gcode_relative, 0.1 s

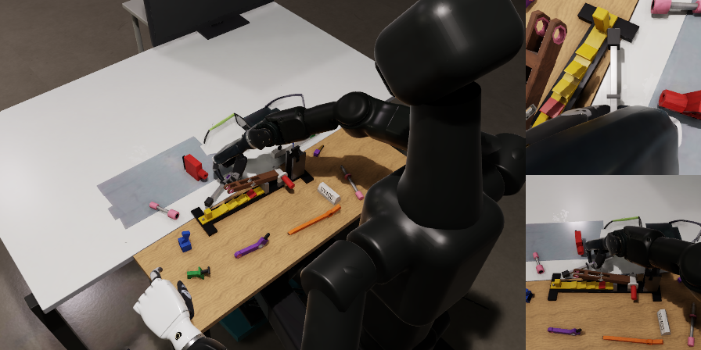R 538 100 21, -26 43 -86, 89 46 -4, 7, tips -30 92 168, -32 127 174, -33 99 117, -52 101 114, -69 103 109. L 276 395 164, 78 -40 -49, 63 45 63, 40, tips -7 82 174, -7 141 185, 6 98 122, 25 101 123, 44 103 122. Camera -267 552 1054, 55 -39 -74, -58 -81 0

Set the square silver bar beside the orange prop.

T1 G91 G1 X11.2 Y-7.0 Z18.3 A-1.9 B-2.5 C0.6 S0.0
T2 G91 G1 X0.0 Y0.0 Z0.0 A0.0 B0.0 C0.0 S44.7
